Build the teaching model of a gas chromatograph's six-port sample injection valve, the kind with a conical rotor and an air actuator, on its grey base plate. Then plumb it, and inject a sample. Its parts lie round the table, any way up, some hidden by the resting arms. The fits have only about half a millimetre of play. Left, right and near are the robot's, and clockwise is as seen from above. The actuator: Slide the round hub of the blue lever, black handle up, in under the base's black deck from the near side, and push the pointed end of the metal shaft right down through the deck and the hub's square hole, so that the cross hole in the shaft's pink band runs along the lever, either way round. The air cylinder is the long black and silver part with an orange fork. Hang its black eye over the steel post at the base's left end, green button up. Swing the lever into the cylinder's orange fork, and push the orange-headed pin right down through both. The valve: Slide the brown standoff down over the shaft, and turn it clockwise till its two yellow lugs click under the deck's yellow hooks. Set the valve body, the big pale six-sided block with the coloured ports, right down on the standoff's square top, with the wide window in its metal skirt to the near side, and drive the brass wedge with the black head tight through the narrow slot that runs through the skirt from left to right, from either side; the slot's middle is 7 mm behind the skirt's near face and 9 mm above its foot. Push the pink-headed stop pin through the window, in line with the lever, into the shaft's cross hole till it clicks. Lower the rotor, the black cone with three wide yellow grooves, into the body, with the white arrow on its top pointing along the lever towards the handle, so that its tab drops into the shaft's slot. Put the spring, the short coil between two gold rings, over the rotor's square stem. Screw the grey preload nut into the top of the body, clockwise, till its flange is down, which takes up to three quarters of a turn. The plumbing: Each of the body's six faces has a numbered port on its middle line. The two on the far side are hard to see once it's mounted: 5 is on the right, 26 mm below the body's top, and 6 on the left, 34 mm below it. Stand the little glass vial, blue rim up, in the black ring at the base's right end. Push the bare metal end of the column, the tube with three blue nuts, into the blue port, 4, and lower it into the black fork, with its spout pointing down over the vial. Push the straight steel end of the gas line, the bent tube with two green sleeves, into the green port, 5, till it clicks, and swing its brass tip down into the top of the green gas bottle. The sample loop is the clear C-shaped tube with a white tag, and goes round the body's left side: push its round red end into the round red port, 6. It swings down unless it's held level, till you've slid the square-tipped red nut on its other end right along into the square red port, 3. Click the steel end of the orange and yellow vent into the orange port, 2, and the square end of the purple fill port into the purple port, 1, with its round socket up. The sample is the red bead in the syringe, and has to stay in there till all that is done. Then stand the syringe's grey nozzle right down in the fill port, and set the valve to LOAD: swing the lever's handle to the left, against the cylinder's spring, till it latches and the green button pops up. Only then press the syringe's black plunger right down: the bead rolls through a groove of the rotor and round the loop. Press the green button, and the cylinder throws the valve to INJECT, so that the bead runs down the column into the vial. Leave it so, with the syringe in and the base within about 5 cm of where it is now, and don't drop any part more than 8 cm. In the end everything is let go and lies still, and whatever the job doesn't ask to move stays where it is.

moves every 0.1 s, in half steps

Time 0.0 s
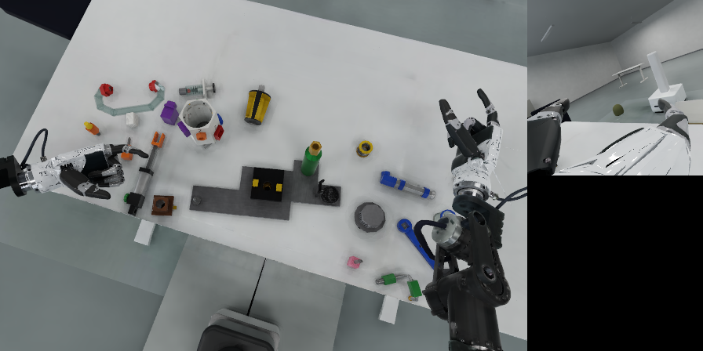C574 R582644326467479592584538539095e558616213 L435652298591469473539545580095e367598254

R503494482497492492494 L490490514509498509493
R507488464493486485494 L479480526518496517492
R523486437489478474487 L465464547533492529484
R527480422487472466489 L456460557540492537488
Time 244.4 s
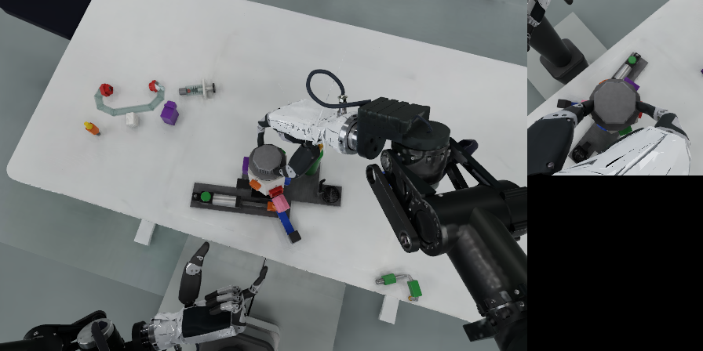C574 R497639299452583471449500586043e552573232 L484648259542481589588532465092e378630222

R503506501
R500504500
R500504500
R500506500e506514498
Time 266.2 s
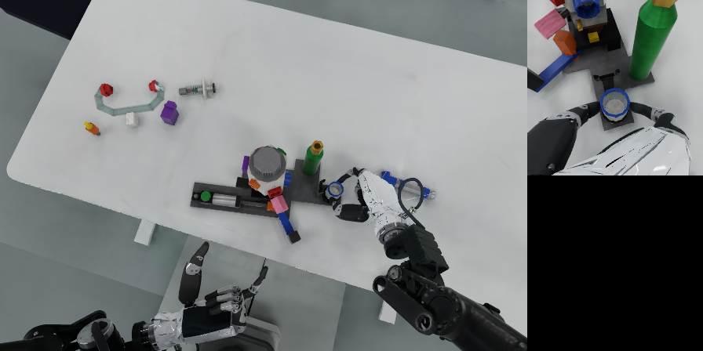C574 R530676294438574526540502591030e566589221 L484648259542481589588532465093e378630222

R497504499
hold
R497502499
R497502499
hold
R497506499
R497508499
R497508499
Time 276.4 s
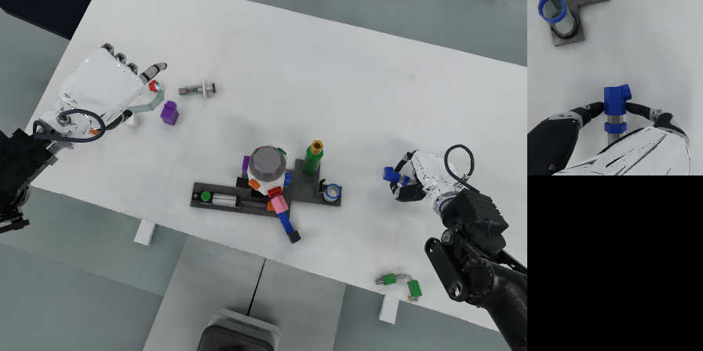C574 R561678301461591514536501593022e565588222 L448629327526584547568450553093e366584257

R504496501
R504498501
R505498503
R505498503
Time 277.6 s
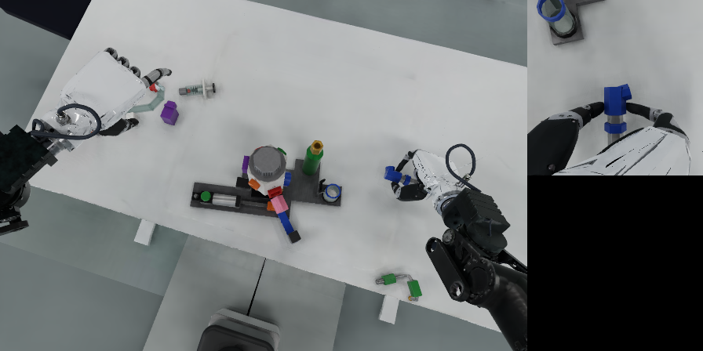C574 R562678301462591514536500593022e565587222 L451631323535587535563451560093e366584257

L534516449448498463500
R481488494497502509490 L541518440441500456488
R461476485496504518490 L542522437436498454488
R436456479492504532490 L542530437434498452460
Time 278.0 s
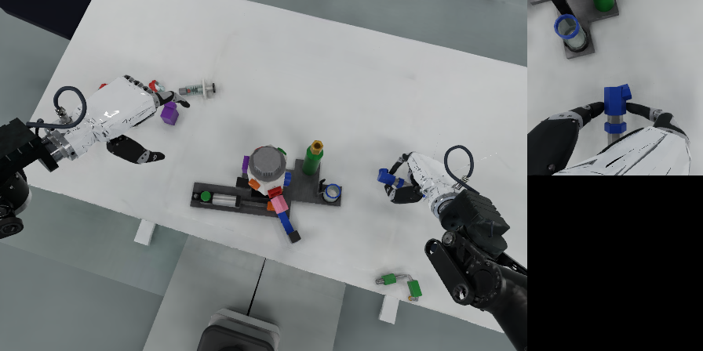C574 R555675298453588512537507593022e567584221 L460635310562578496548465580073e366585256

R422446473489506542490 L544534437434498452460
R405438468487508551490 L544538435432498453475
R392436460485508556490 L545540432431498451493
R387438458483508558490 L545544432431498451500
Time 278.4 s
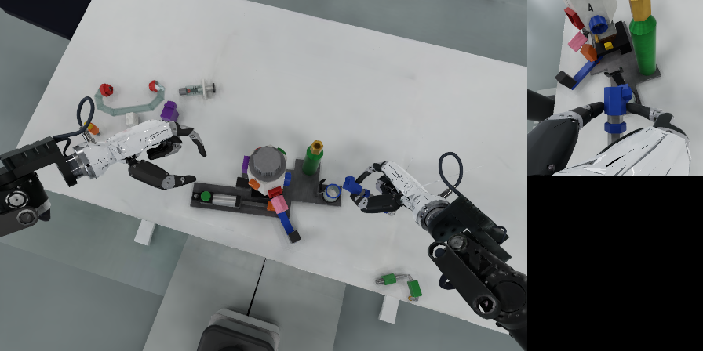C574 R534663291424565507534531589022e572579217 L469641296585541466540493591035e367594255

R385440458483510558490 L546548430431498451500
R384448456483510558490 L546552430431498451500
R383456452482508559490 L548552429432498453500
R393464456484506554490 L546550434437498456500
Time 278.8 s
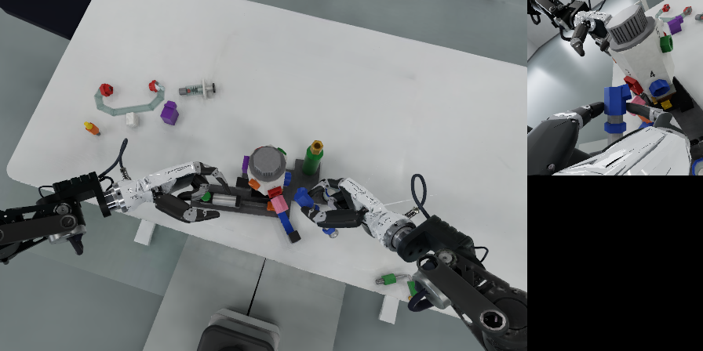C574 R513653283406533507524551582022e574579213 L477650284591497459541521589035e371608253

R405472460487506549490 L541546440442500460500
R419482466486506540490 L536540450451500468500
R427486470488504534490e491526509 L532534458459498471500
R444488478492502526490e491520509 L525524468470498478500
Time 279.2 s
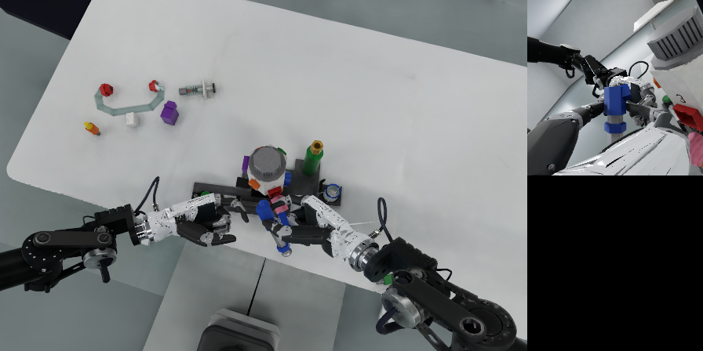C574 R495647276401503510509564576022e574585213 L485658273585458468549540577035e380623248

R458494482494502519490 L519520475478500484500
R476496491497502511490 L511510488489500491500
R490498495 L504506494
hold
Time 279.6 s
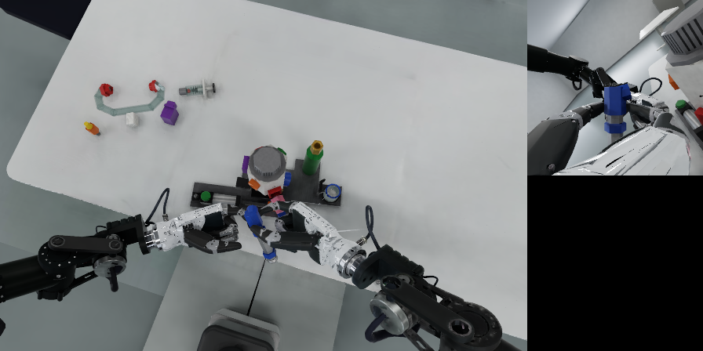C574 R491647274401497511506566575022e573588214 L486660271583452471551543574035e384627246

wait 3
L515494495
L525486492
L523484492
L518488496
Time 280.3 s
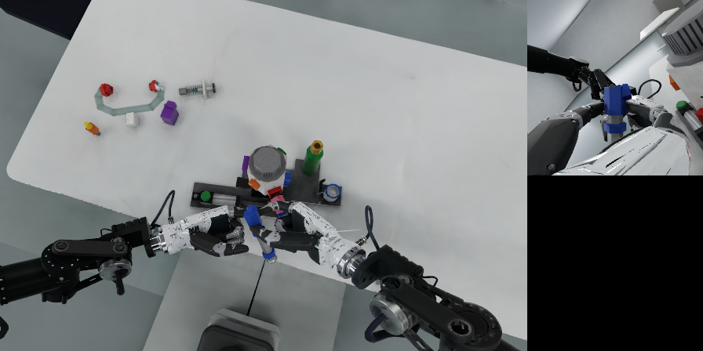C574 R491647274401497511506566575022e573588214 L489658269583452471551544574035e384628246

L518488496
L515488495
L513490496
L512492498
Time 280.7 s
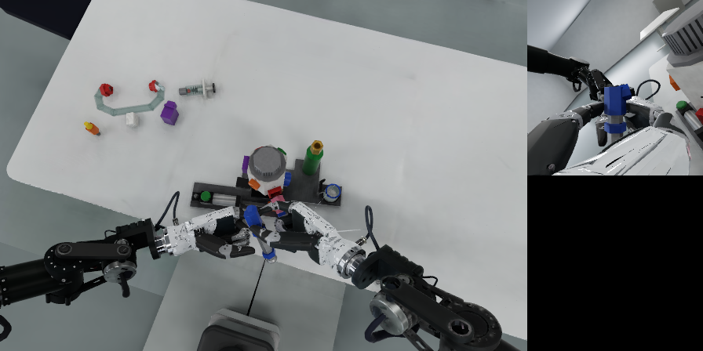C574 R491647274401496511506566575022e573588214 L492656268583452471551544574035e385628246

L512492498
L512492498
L508494497
L504496499
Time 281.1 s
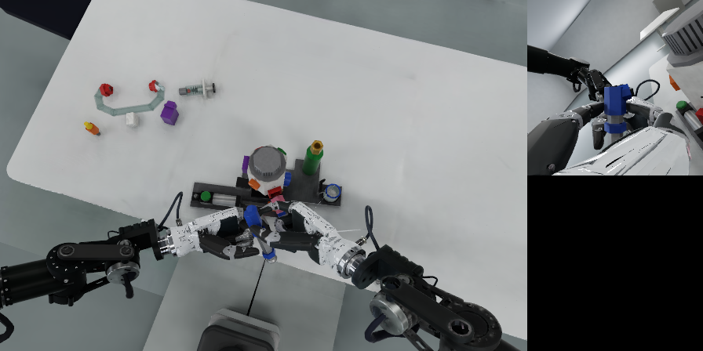C574 R491647274401496511506566575022e573588214 L494655268583451471551543574035e386628247

hold
L504496499501502502486
L506496498501502502486
L504496501502500499477
